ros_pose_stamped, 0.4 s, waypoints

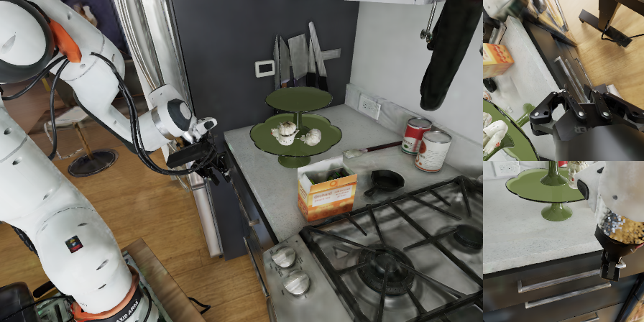R 416 127 32, 23 -33 -92, -49 77 -40, 44. Camera 44 -484 584, 50 66 -56, 75 -66 -11
pose: {position: {x: 0.4165, y: 0.1266, z: 0.0321}, orientation: {x: -0.274, y: 0.940, z: -0.196, w: 0.063}}
gripper: {position: 0.0440}

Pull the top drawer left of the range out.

pose: {position: {x: 0.4473, y: 0.2265, z: -0.0297}, orientation: {x: -0.386, y: 0.833, z: -0.382, w: 0.101}}
gripper: {position: 0.0441}
